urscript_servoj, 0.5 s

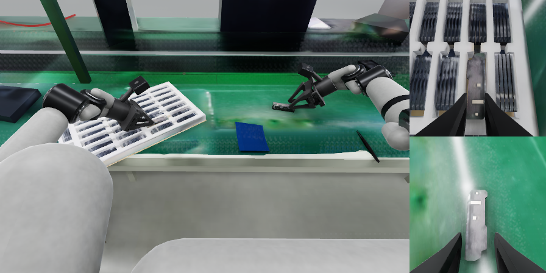R joints -47 22 -6 -38 -11 -8 -86, 649 -252 29, 15 68 -71, 98 -22 0, 34. L joints -3 57 6 -125 22 46 -55, 539 232 40, 41 -57 -72, -81 -58 0, 18. Torso joints 480. Base. Camera 64 59 457, 70 0 -72, 0 -100 1
servoj([-0.8212, 0.3926, -0.1027, -0.6696, -0.1995, -0.1455, -1.5090]) # right
rq_move(160) # right
servoj([-0.0470, 1.0016, 0.1129, -2.1839, 0.3863, 0.8106, -0.9611]) # left
rq_move(203) # left
set_torso([0.480])
set_base([0.000, 0.000, 0.0000])

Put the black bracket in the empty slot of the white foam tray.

servoj([-0.8181, 0.3909, -0.1067, -0.6696, -0.1942, -0.1461, -1.5094]) # right
rq_move(215) # right
servoj([-0.0470, 1.0004, 0.1129, -2.1839, 0.3862, 0.8106, -0.9552]) # left
rq_move(164) # left
set_base([0.000, 0.000, 0.0002])
